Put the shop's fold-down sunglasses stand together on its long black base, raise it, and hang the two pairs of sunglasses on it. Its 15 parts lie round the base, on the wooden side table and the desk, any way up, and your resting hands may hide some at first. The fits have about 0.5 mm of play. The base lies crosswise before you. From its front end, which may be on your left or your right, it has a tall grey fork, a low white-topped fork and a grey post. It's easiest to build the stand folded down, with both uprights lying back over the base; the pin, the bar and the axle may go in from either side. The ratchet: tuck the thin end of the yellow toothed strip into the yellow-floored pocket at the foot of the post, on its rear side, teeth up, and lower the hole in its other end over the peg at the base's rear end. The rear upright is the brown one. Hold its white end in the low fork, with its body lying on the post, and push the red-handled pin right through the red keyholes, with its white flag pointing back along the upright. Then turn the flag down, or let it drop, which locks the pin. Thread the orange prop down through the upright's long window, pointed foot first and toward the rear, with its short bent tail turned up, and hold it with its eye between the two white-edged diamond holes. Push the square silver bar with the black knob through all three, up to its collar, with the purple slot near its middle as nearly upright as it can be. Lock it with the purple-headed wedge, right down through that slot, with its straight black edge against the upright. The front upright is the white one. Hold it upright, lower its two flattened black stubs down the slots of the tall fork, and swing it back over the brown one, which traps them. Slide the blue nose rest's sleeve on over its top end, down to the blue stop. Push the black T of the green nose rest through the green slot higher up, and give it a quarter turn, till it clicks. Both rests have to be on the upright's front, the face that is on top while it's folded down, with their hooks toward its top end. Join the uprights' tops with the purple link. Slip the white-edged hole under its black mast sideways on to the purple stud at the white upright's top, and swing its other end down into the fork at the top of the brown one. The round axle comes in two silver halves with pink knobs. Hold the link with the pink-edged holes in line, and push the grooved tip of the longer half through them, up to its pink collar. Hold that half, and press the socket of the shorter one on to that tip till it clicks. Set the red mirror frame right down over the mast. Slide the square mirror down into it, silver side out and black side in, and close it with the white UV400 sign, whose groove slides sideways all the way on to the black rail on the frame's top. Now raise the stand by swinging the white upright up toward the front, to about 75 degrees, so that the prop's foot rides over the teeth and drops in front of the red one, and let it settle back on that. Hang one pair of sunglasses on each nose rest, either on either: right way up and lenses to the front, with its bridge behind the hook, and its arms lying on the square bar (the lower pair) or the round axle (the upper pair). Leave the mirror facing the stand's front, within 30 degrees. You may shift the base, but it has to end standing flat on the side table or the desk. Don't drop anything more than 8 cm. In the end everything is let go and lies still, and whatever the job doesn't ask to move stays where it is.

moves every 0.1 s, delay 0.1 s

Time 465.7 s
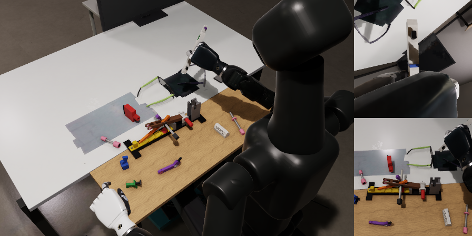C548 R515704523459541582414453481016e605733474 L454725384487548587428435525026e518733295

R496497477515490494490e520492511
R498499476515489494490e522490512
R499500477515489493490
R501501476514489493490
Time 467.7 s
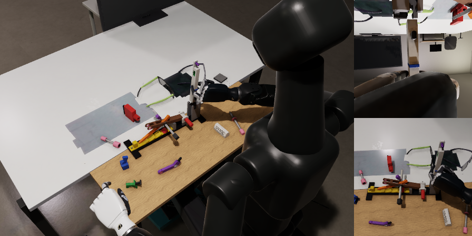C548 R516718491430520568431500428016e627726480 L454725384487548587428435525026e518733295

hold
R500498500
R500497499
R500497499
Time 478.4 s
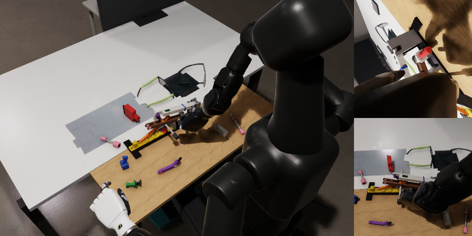C548 R511743471487558580472576441029e564657477 L454725384487548587428435525026e518733295

R514506488482508500505
R515508487482507500500
R516507486481507499500
R517506486481507499505e519505514
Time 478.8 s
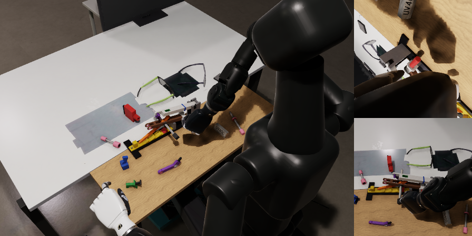C548 R517745464495579561465556425031e572658483 L454725384487548587428435525026e518733295

R516506486481507500505
R516505486481507500505
R517504486481507500505
R517503486481507500500
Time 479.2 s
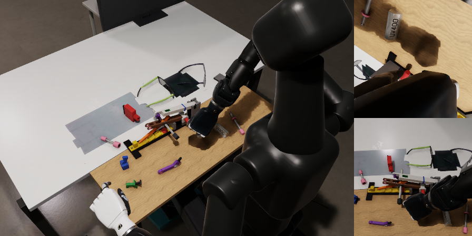C548 R524747458500592539459536416034e580661489 L454725384487548587428435525026e518733295

R516502487481507500500
R516501487481507501505
R517500488481508501505
R517498488481508501505
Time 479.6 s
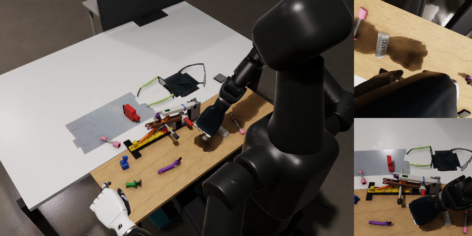C548 R529747452502598517452516414035e589665493 L454725384487548587428435525026e518733295

R516497490481508501500
R515496491481508501505
R515496492482509501500
R515495492482509501505
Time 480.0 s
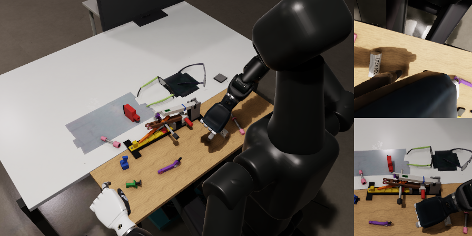C548 R534745448501600492442494419038e600670496 L454725384487548587428435525026e518733295

R515494493482509502505
R514493496482510502505
R514493497482510501500
R513493498483510501500
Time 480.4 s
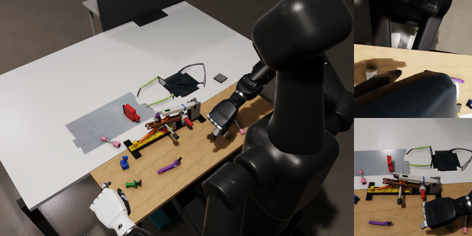C548 R539742445495595468433473431040e611674498 L454725384487548587428435525026e518733295

R512492499483510502500
R511491502483511502506
R511492504483512501506
R509492507484512501505
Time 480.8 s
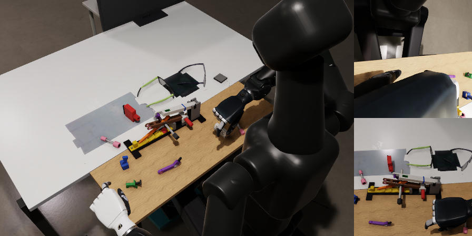C548 R542737446485583446424456452043e622678498 L454725384487548587428435525026e518733295

R508493509485512501500
R506493512485513501500
R506494513485513501500
R504495516485513501505
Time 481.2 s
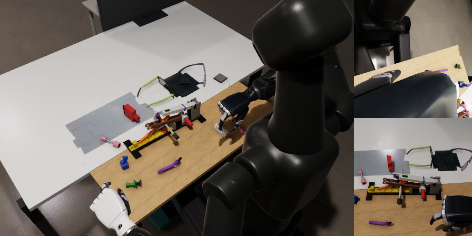C548 R544734448476572435419448473043e630681497 L454725384487548587428435525026e518733295

R503496519485514501505
R502497522486515500500
R501499523486514500500
R500500525487514500500
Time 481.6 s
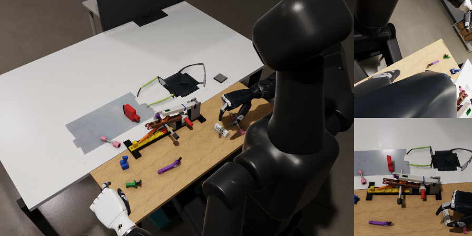C548 R544732456462557427417445500045e636683495 L454725384487548587428435525026e518733295

R499502527487514500500
R498503528486514500500
R496504529486514499500
R495506529486513499500
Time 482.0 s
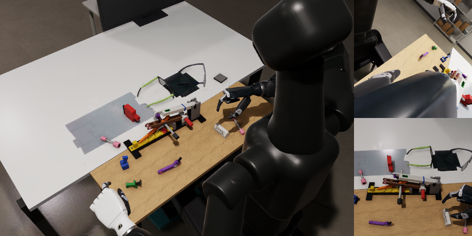C548 R542732467448543427419449527045e639686494 L454725384487548587428435525026e518733295

R494506530486513499500e507518495
R493509530486513499500e506521495
R494513528485512499500
R492515526484511498500
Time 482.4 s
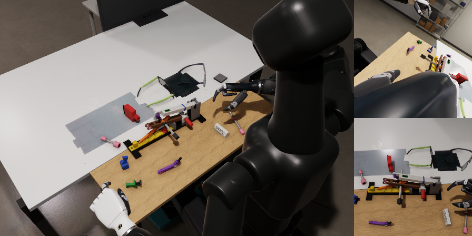C548 R540735479435530430425458552045e640691493 L454725384487548587428435525026e518733295

R489513526485511498500
R486512524484509499500e495527495
R484513523483508500500e494532493
R481516521482508499500
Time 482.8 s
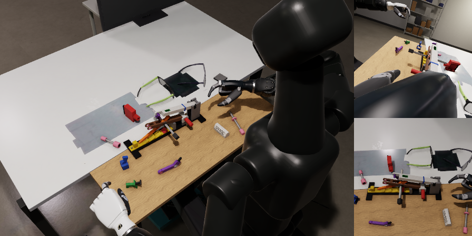C548 R533738491425513435434476571045e636699492 L454725384487548587428435525026e518733295

R479519516482506498500
R484509508490503500500e490522494
R484507504492502500500e491524493
R484509504490503500500
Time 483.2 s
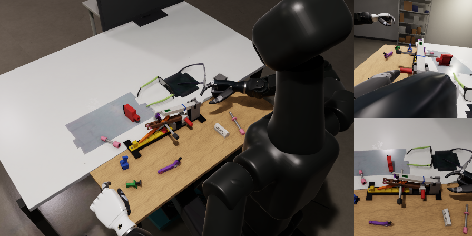C548 R527741495423505437437487576045e632706491 L454725384487548587428435525027e518733295

R484512503490503499500
R486509501492502500500
R489505499496501500500e492516494
R491505497e495516493
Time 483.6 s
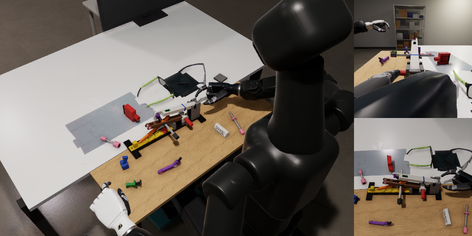C548 R522744495421499439439497579045e628712489 L454725384487548587428435525027e518733295

R493505496
R494507495
R494506496
R494505496
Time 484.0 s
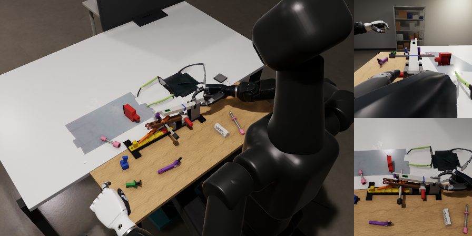C548 R519746493421499439439497579045e626715487 L454725384487548587428435525027e518733295

R495504497e498510495
R497503499e499509495
R500502499
R501503500
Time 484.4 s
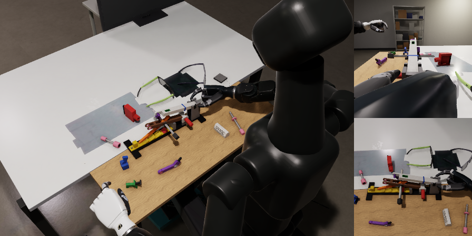C548 R518746493421499439439497579045e625717487 L454725384487548587428435525027e518733295

R501502501
hold
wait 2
R500500500500500500460
R499500500500500500460
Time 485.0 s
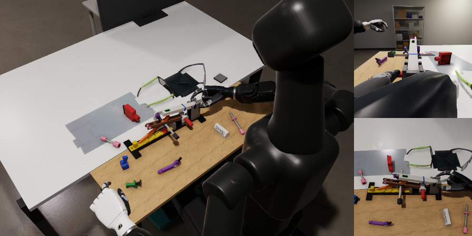C548 R518747493421499439439497579036e626717486 L454725384487548587428435525027e518733295

R500500500500500500469
R500500500500500500469
R500500500500500500469
hold
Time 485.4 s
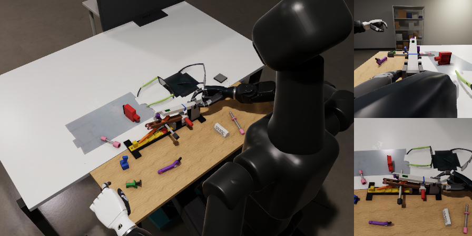C548 R518747493421499439439497579036e626717486 L454725384487548587428435525027e516733295

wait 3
L501508512497504496500
L503516525494509493500
L503514527495510494500
L502512528494510494506
L502515530491512493506
